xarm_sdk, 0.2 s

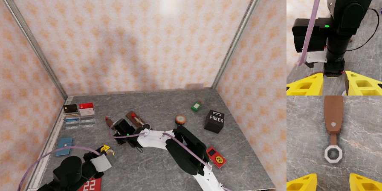R 378 126 37, 53 42 -73, 62 -78 0, 38. L 200 143 213, 73 -57 -37, -67 -50 -56, 25. Camera -49 8 800, 69 -3 -72, -6 -100 -1
right.set_servo_cartesian([377.7, 125.7, 37.0, 179.9, -42.9, 38.5])
right.set_gripper_position(349)
left.set_servo_cartesian([200.2, 143.2, 212.6, -123.3, -48.2, -101.9])
left.set_gripper_position(227)

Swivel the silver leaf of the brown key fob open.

right.set_servo_cartesian([380.7, 127.7, 41.8, 180.1, -43.8, 38.4])
right.set_gripper_position(357)
left.set_servo_cartesian([200.3, 143.1, 213.0, -123.3, -48.2, -101.9])
left.set_gripper_position(229)
